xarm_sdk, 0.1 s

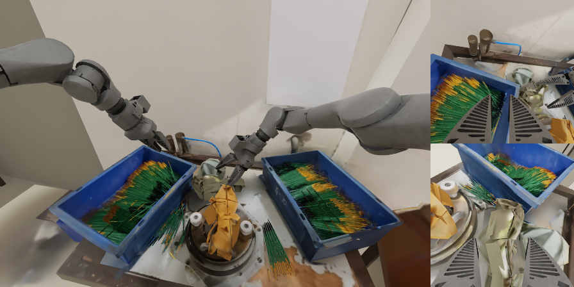R 452 -14 109, -7 59 -80, 94 32 15, 103. L 458 226 252, 41 -31 -85, -20 -95 25, 35. Base. Camera -116 26 636, 85 -1 -53, 0 -100 2
right.set_servo_cartesian([451.7, -13.6, 109.1, 169.3, -35.2, 115.0])
right.set_gripper_position(733)
left.set_servo_cartesian([458.0, 226.2, 252.2, 163.6, -27.1, -4.4])
left.set_gripper_position(248)
base.move(0.0, 0.0, 0.0)

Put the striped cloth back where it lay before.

right.set_servo_cartesian([448.1, -6.3, 97.7, 169.4, -35.3, 115.0])
right.set_gripper_position(730)
left.set_servo_cartesian([458.0, 226.2, 252.3, 163.7, -27.1, -4.4])
left.set_gripper_position(255)
